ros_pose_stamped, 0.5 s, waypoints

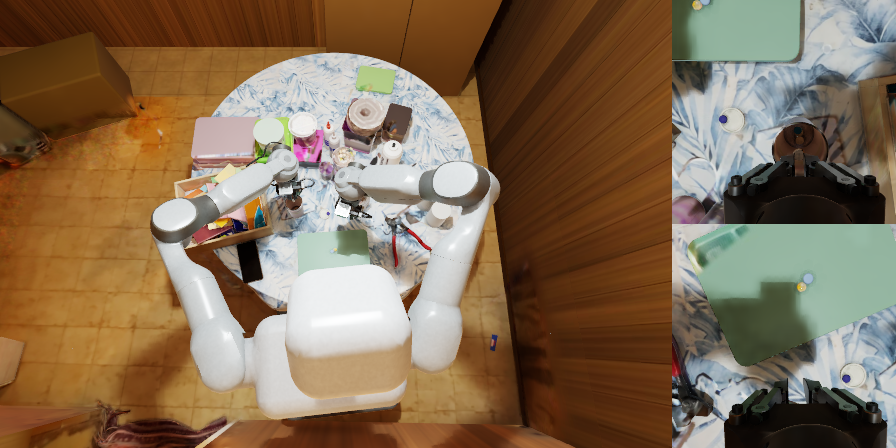R 451 -101 126, 1 0 -100, 41 91 0, 19. L 546 94 129, 0 -1 -100, 0 100 -1, 11. Camera 19 -28 1360, 32 -2 -95, -10 -99 -1
right_pose: {position: {x: 0.4508, y: -0.1007, z: 0.1265}, orientation: {x: 0.207, y: 0.978, z: 0.001, w: 0.003}}
right_gripper: {position: 0.0192}
left_pose: {position: {x: 0.5456, y: 0.0938, z: 0.1292}, orientation: {x: -0.002, y: 1.000, z: -0.003, w: 0.002}}
left_gripper: {position: 0.0113}

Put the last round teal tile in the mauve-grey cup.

right_pose: {position: {x: 0.3598, y: -0.0472, z: 0.1040}, orientation: {x: 0.378, y: 0.926, z: -0.001, w: -0.001}}
right_gripper: {position: 0.0197}
left_pose: {position: {x: 0.5429, y: 0.0938, z: 0.0594}, orientation: {x: 0.000, y: 1.000, z: -0.002, w: -0.005}}
left_gripper: {position: 0.0090}
